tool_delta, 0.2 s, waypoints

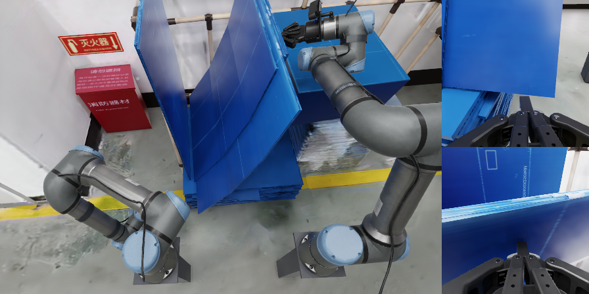R 189 599 841, -91 34 25, 26 0 96, 0. L -211 1379 441, 91 33 26, 28 -1 -96, 0. Camera 1677, -2 86 52, 100 2 0

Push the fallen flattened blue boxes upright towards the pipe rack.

R546477549494504502500 L500500500500500500499
